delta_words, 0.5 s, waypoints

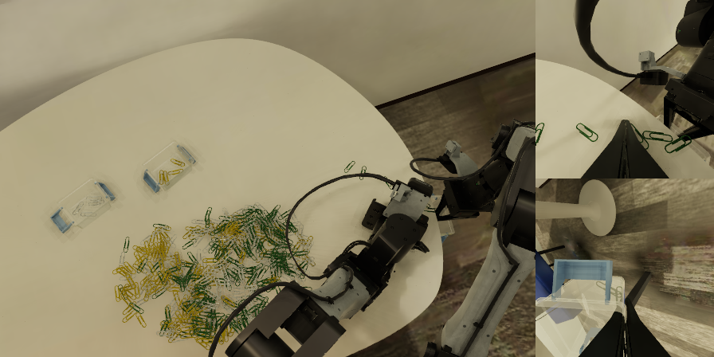R 330 1167 395, -48 86 -15, 85 50 15, 2. L 253 1088 407, 43 36 83, 89 0 -46, 0. Camera 1100, 0 93 37, 100 0 0

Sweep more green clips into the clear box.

R right 0 tipaway 0 close 2 L right 33 down 42 near 11 tipnear 4 tipleft 4
